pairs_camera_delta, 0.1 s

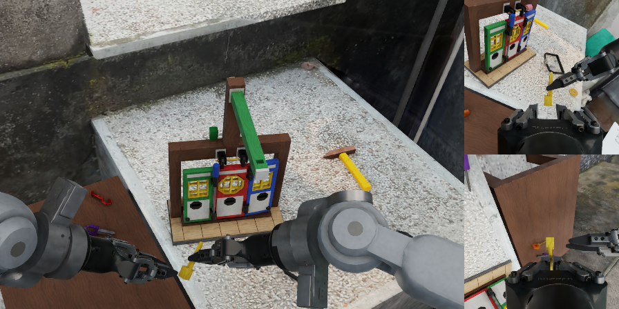R -64 176 828, -78 23 58, -62 -31 -72, 6. L -106 184 800, 61 30 73, 68 26 -68, 31. Camera 869, 7 -72 -69

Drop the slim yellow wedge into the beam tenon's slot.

R: position x=+0 y=+0 z=+0 grip=-6 | L: position x=+13 y=+5 z=+10 rotation rx=+1.1 ry=-1.0 rz=+1.8 grip=-1
